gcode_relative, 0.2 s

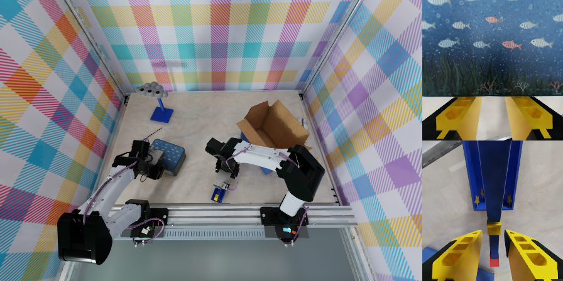R 181 -59 48, -2 2 -100, 37 93 1, 36. L 198 273 52, 28 -11 -95, -36 -93 0, 36. Camera -109 0 850, 51 1 -86, 0 -100 -2

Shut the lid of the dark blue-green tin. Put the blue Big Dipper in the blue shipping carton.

T1 G91 G1 X0.7 Y0.5 Z0.3 A0.2 B-0.2 C0.1 S31.8
T2 G91 G1 X0.4 Y0.1 Z0.0 A0.0 B-0.1 C0.0 S31.5
